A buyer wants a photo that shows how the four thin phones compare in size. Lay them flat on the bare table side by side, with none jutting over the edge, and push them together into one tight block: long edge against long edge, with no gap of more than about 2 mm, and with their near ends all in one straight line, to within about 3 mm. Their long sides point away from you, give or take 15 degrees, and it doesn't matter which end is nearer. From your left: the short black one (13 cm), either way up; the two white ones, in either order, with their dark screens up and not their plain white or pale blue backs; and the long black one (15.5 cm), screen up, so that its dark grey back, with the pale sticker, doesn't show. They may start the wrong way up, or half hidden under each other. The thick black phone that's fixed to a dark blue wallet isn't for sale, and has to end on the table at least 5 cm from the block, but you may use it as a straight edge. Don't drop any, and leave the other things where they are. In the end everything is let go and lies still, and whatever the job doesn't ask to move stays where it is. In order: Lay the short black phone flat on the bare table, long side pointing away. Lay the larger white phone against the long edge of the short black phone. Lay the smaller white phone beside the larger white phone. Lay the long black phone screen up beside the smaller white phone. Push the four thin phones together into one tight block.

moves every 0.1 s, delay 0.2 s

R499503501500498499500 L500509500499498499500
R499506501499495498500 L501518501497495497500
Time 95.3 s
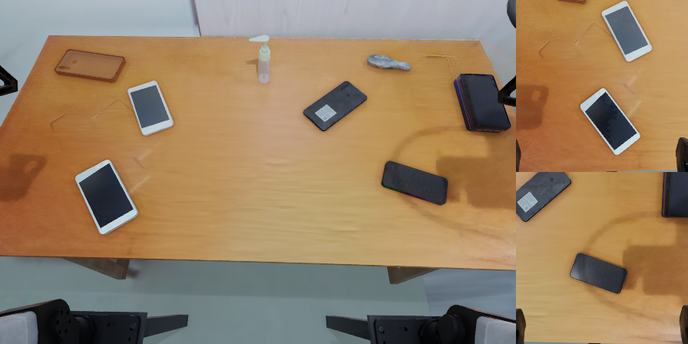C565 R587567307499589545600502499098 L417563310502587550600499496098

R498511502498491496500 L501528502496491496500
R497513504499487494500 L502532502496488495500
R496515505499485493500 L503536500496486494500
R496510504499488495500 L502521498499489496500
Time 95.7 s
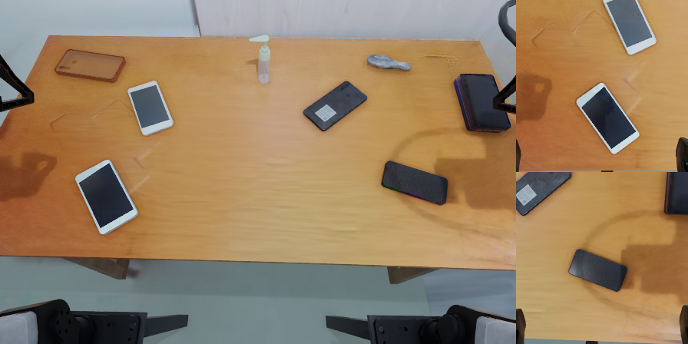C565 R587570307498591542600500504098 L417574311503590543600496502098

R496510503499487494500 L502520498499488496500
R496513505499485494500 L502523501499487496500
R496518505498483493500 L503533501497485495500
R497513504499486494500 L502525500498488496500
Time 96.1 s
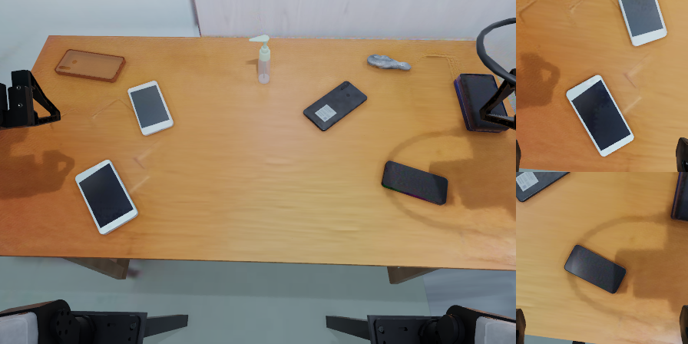C565 R585575308497592540599497516098 L418585311503592538599491513098

R496514504499486494500 L502526500497488497500
R496516505499485493500 L501529503497487497500
R495520505498483493500 L502537503495485496500
R497515504498486494500 L501529502496487497500
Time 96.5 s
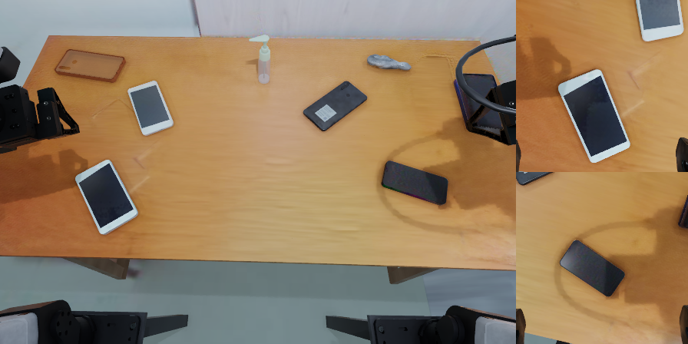C565 R584580309496593537595493529098 L418595311502594534596489525098

R497516504498486494500 L501531501495487497500
R497518505499485493500 L501532503496486498500
R496522505498483493500 L502540503494485497500
R497516503498486494500 L502531501495488498500
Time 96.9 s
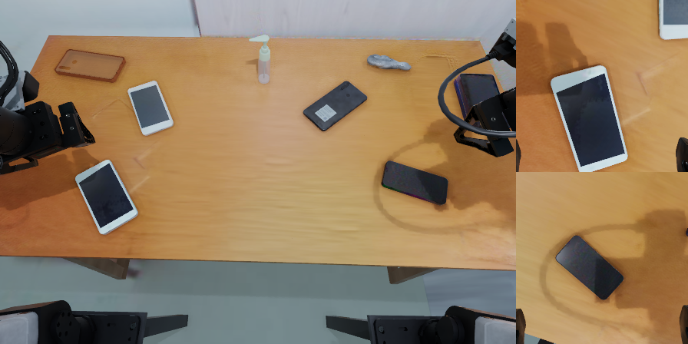C565 R583586310495594535590489541098 L419607311501596529592488538098

R496519504498485493500 L501530500495488498500
R496522505498482492500 L501533502495488499500
R496523504497483493500 L501534501494489499500
R496528504497480492500 L501527498493492499500
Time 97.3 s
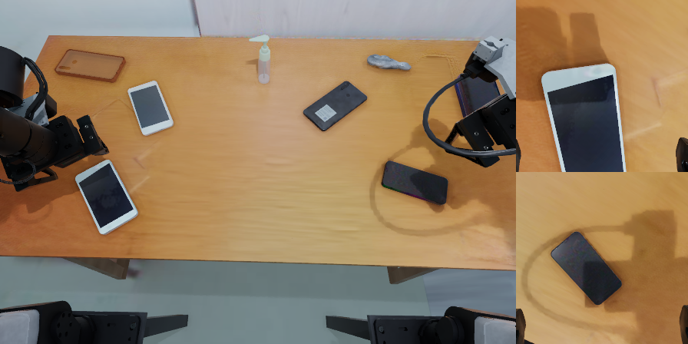C565 R582592311496595532583486554098 L419618311500597523587488549098

R495533506497477491500 L500518499495494500500
R494539505495474490500 L500509502498496501500
R494542505495473489500 L500505502
R495541504495474490500 L500501502
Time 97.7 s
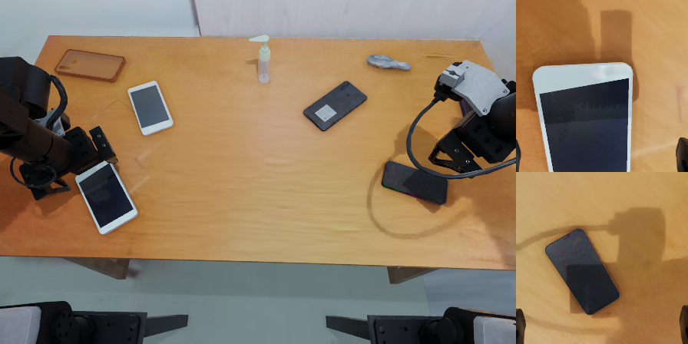C565 R581601312496596528572483567098 L419626310500599516583491555098

R496536503496476491500 L500500502
R497530502497480492500 L500501502
R497524502497484494500 L500501502
R497520501496487495500 L500500502
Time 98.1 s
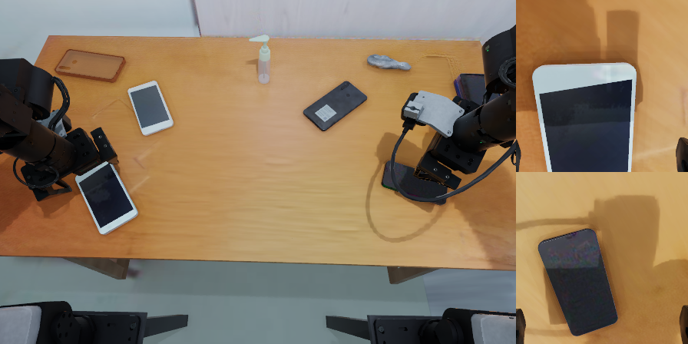C565 R579616314498598522551482584098 L419626310500599515583492556098

R498517501497489496500 L500500503
R498514501498491497500 L500500503
R498512501498493497500 L500500503
R498511501498494497500 L500500503
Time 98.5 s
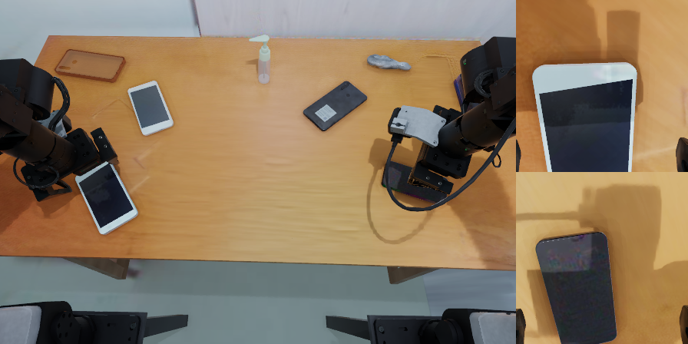C565 R579621314499598518542484589098 L419626310500599515583492556098

R498511500498495498500 L500500503
R499511500497496498500 L500500502
R499510500497496499500
R499507501498497499500
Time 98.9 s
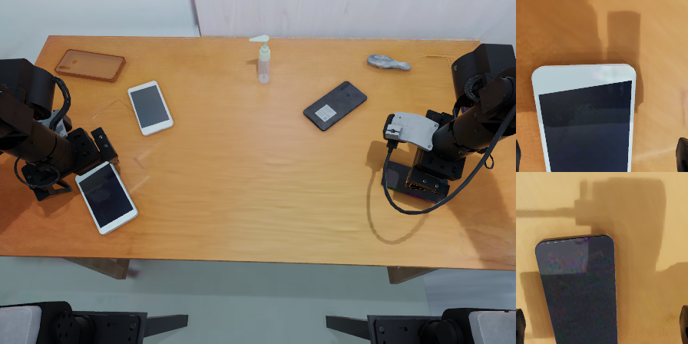C565 R579624313500599516539486591098 L419627310499599515583492556098

R499503501500497499500
R499501502
R499501502
R499501502
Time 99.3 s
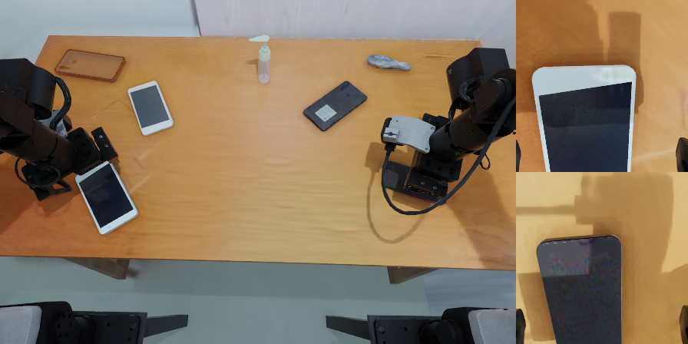C565 R579626313500599514538487592098 L419627311499599515582492556098

R499501502
R499501502
hold
hold
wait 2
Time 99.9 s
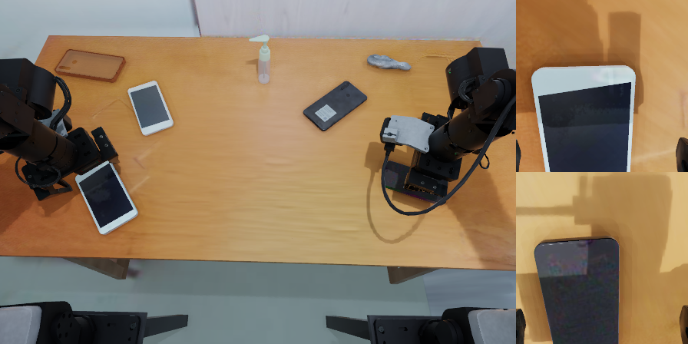C565 R579626314500599514537487592098 L419627311499599515582492556098

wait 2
R502502499499500500500
R504503498
R507505498498500500500
R508505498497500500500
R508504499
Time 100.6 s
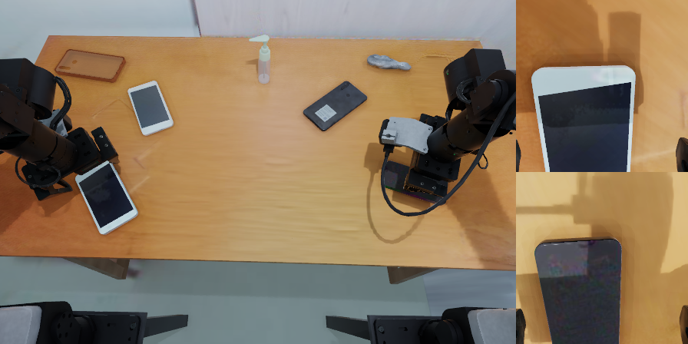C565 R579627313500599513535487593098 L419627311499599515582492556098

R507504499
R506504499498502500500
R506505498497502500500
R506506498497502500500
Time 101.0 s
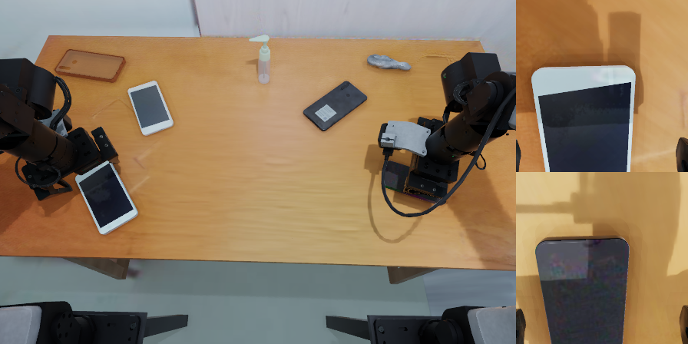C565 R579629313500599511534490594098 L419627311499599515582492556098

R505506498497502500500
R505505498497502500500
R505505498497502500500
R505505498497502500500
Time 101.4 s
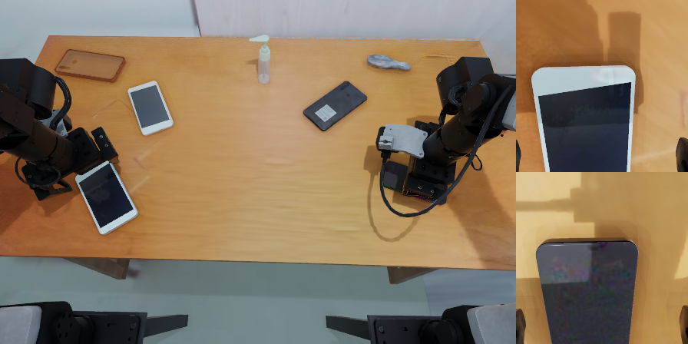C565 R579632312500600507534494594098 L419627311499599515582492556098

R505505498498502500500
R505505498497502500500
R505506497497502500500
R505506498497502500500
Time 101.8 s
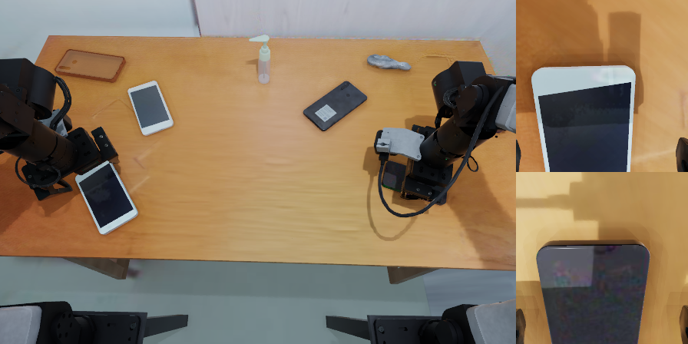C565 R579634311500600504534496594098 L419627311499599515582492556098

R505506498497502501500
R505506497497502501500
R504505498497502501500
R505505498497502500500
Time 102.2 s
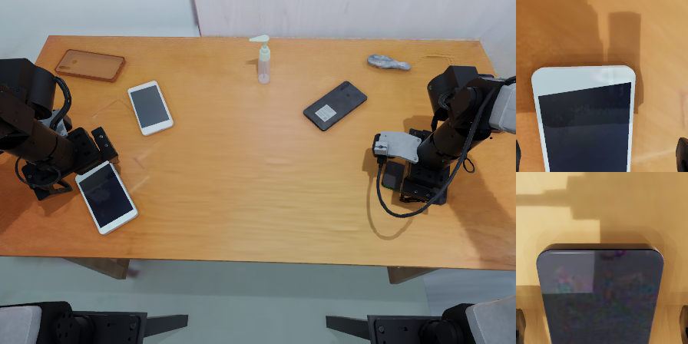C565 R579637310500600500534500594098 L419627311499599515582492556098

R505506497497502500500
R500500500500500500500
hold
R501499499
R501498499
R501498499
R501497499
R501496498
R501495498
R501494499
R501494500
R501494500501501500460
R501494500501501500460
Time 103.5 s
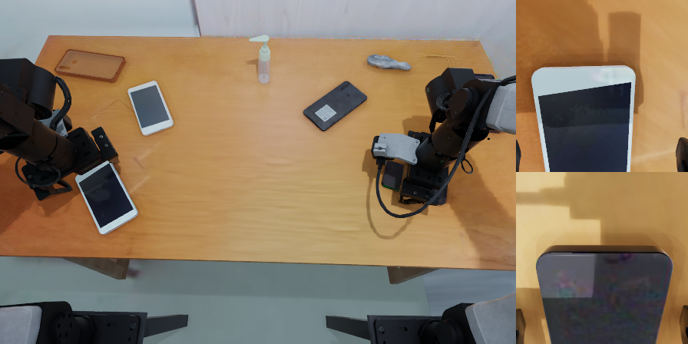C565 R579637310500600499534501594098 L419627311499599515582492556098

R501494500501501500474
R501494500501501500488
R501494500501501500489
R501494500501501500489
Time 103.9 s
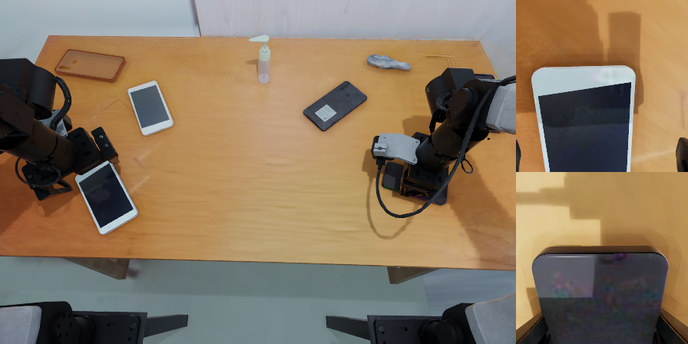C565 R579637310500600499534501594063 L419627311499599515582492556098

R501483505505501500490
R501472510511501500490
R501462514515501500490
R502459515517501500490
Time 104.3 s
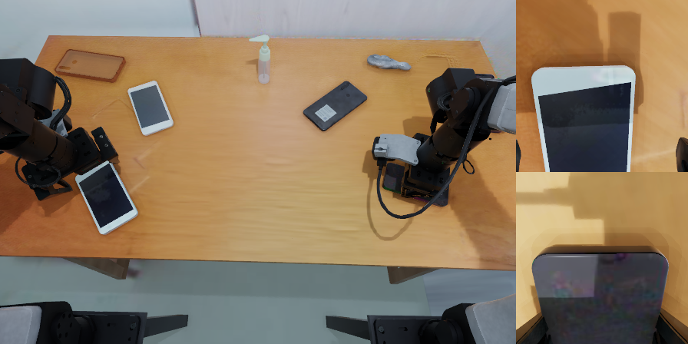C565 R579634310500600501534499594063 L419627311499599515582492556098

R497467511513502500490
R492474509510503500490
R478481505506508502490
R466483504504513503490
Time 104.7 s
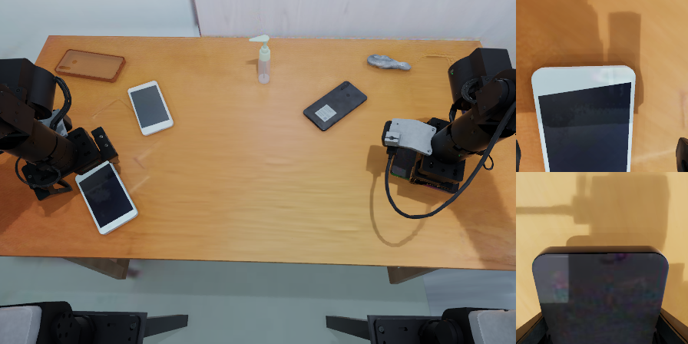C565 R579624312501599515534486593063 L419627311499599515582492556098

R461484505504516504490
R460484507504520505490
R459483509505522505490
R457484509504522505490
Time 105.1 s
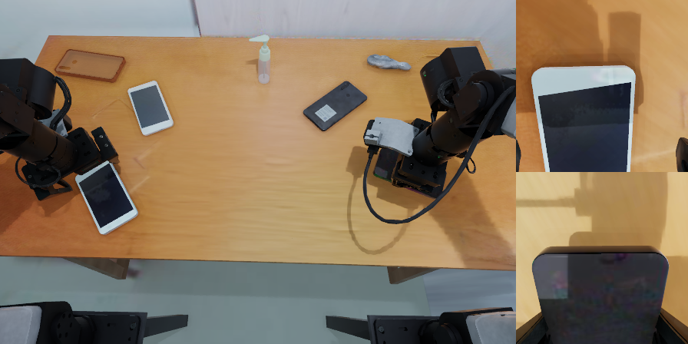C565 R567622310500599513542489590063 L419627311499599515582492556098

R469488509503519504490
R469491509502519504490
R465495508501520504490
R457497506500520504490
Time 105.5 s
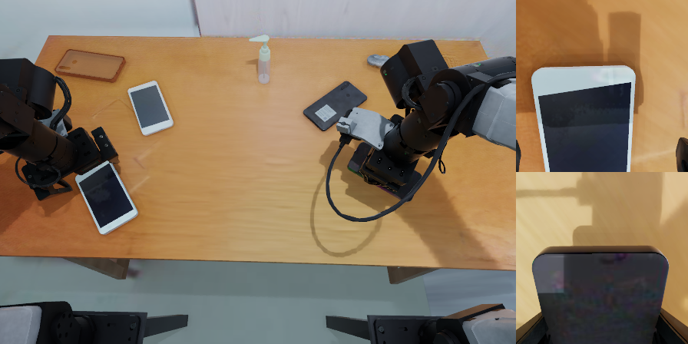C565 R555619310499599514557489582063 L419627311499599515582492556098

R467497507500517504490
R467497507500518504490
R463497507500519504490
R454497506499520505490
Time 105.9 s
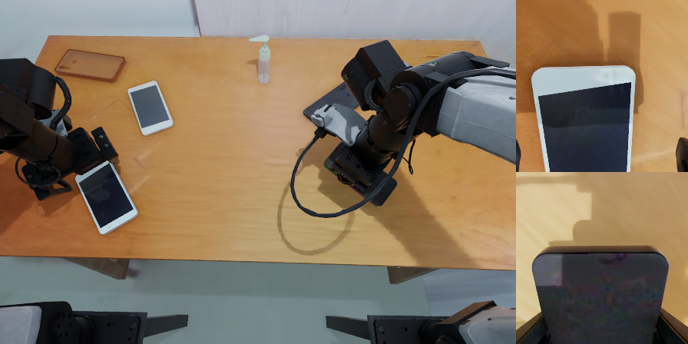C565 R544619309498599513568492573063 L419627311499599515582492556098

R465498506500517504490
R466498506500518504490
R461499506499519504490
R453499506499520504490
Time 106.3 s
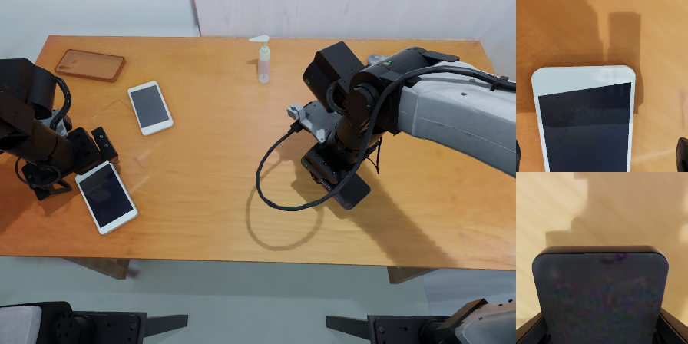C565 R533619308498599511577494564063 L419627311499599515582492556098

R463500505499516504490
R464500504499517504490
R460500504499518504490
R452501504499519505490
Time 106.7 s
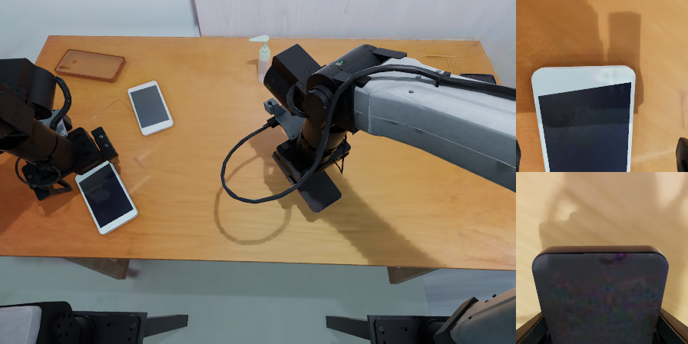C565 R521619308498600509586497551063 L419627311499599515582492556098

R462501503499516504490
R463502503498517504490
R459502503498518504490
R450504502498519505490
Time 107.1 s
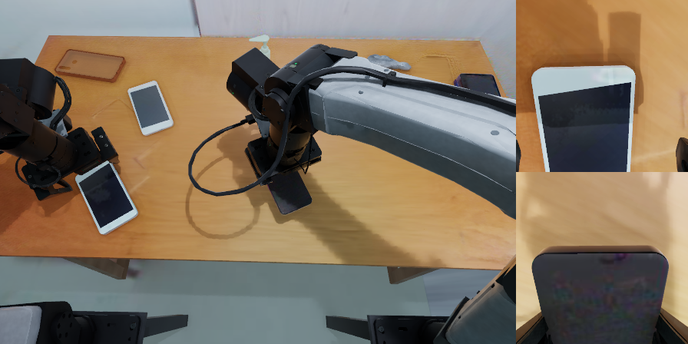C565 R510620308498600508593499538063 L419627311499599515582492556098

R460504501498515504490
R461504501498516504490
R458504501498517504490
R450506501498519505490
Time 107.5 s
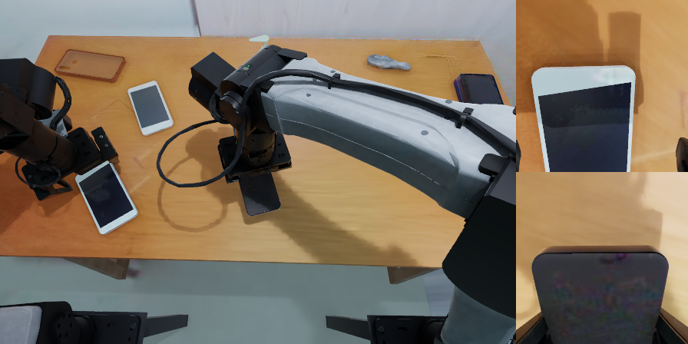C565 R498621307497600507597501524063 L419627311499599515582492556098

R461506499498515504490
R462508498497515504490
R463508499497515503490
R460509500498515504490
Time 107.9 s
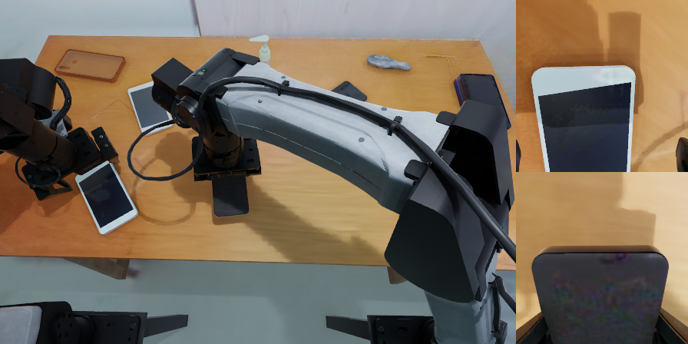C565 R486622307497600506599502510063 L419627311499599515582492556098

R465510498498513504490
R475511495497509502490
R481512495497506501490
R484513494498503501490
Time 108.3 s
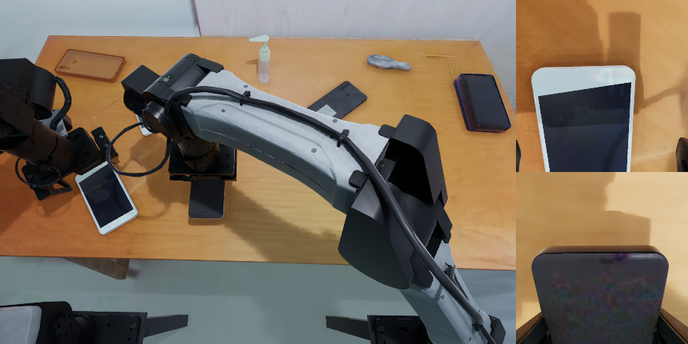C565 R476625306496600505600504499063 L419627311499599515582492556098

R486513495498502501490
R487512494
R489509497
R490509497498501500490
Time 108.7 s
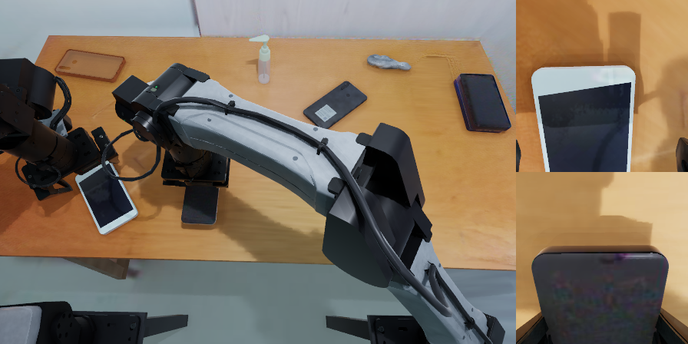C565 R474627305497600504600503497063 L419627311499599515582492556098

R490510496
R490512495498500500490
R491511496
R491508497
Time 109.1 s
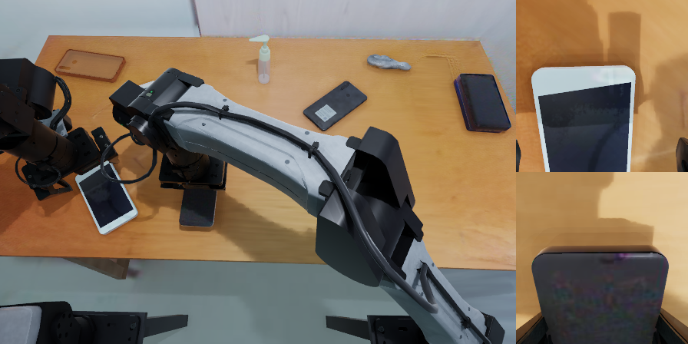C565 R473629304499600503600502496063 L419627311499599515582492556098

R492506499
R492504499
R492504499
R492504499
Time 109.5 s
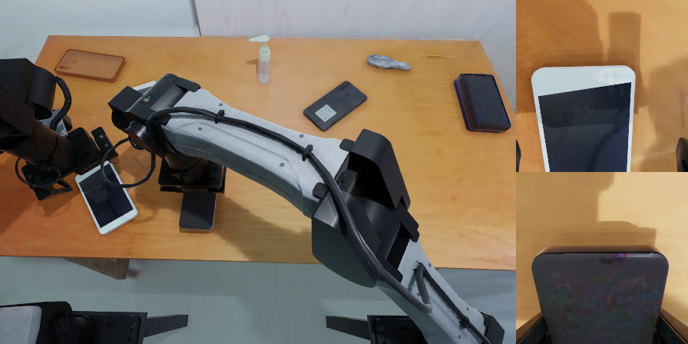C565 R473630303499600502600501497063 L419627311499599515582492556098

R492504499
R492504499
R494504499
R494504500
R495504500
R495504500
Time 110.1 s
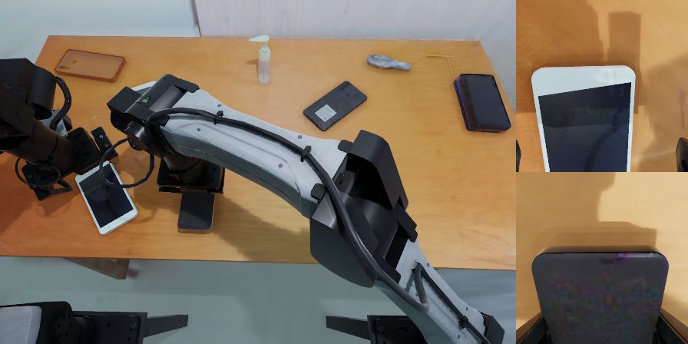C565 R472630303499600502600501496063 L419627311499599515582492556098

R495504500
R496504500
R496504500
R496504499
R496504499
R496504499
R496504499
R496503499
R496503499
R496504499
R496503499
R496504499
R496504499
R496504499
R497501499500499501490 L501502498498500499500
R497498498 L502504496497500499500
R499495497500498500490 L502507495495500499500
R498494497 L503507494495500499500
R497494499 L503509494494500499500
R495494500 L502509495495499499500
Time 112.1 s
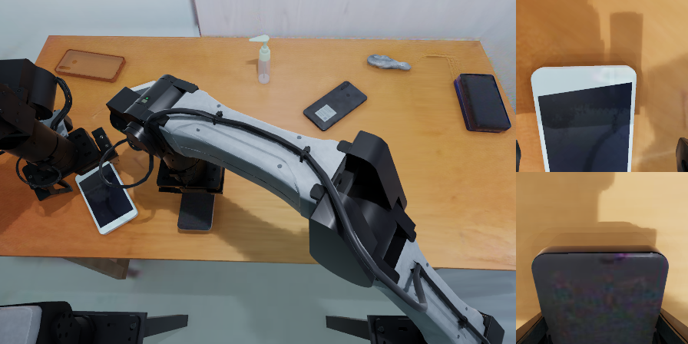C565 R473630302500600501600500497063 L419628310499599514582493556098

R495494501 L502509495495499499500
R495497501501498501490 L501509495495499499500
R496500501 L501509494494499499500
R496503501501499500490 L501510494494499499500
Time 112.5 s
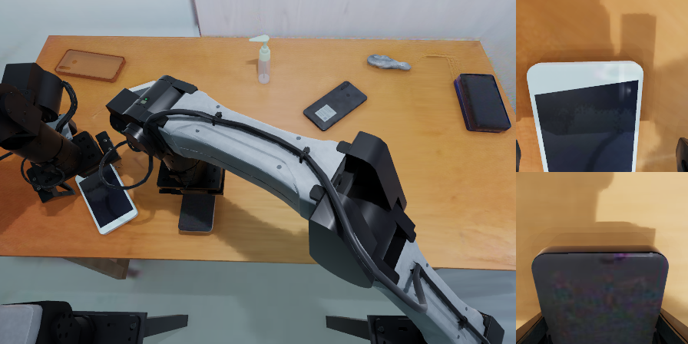C565 R473630302500600501600500497063 L420630310499599511582495556098

R498507500 L501509495495499499500
R498510500500499498490 L501509496495499499500
R500512499 L501509495495499499500
R499514500499499498490 L501509495495499499500
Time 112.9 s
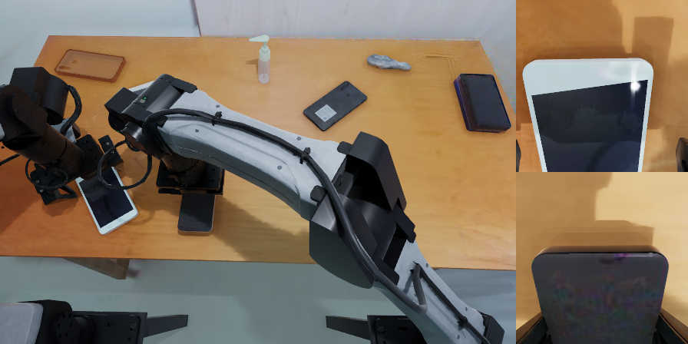C565 R473630302500600501600500497063 L420632309500600506582497556098

R500514500 L501509495495499499500
R501515500499499497490 L501509495495499499500
R502516499499499497490 L501509494495499499500
R501518499498499497490 L501509494495499499500
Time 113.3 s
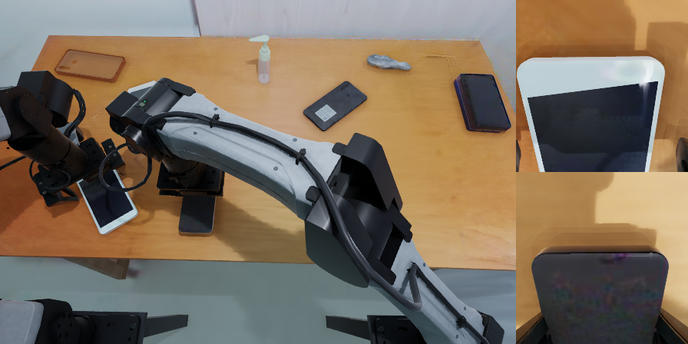C565 R473632302501600501600499497063 L420635308500600503582499557098

R502516499499499497490 L501509494495499499500
R502517499499499497490 L501510494494499499500
R502517499499499497490 L502510494494499499500
R502517499498499497490 L501509495495499499500
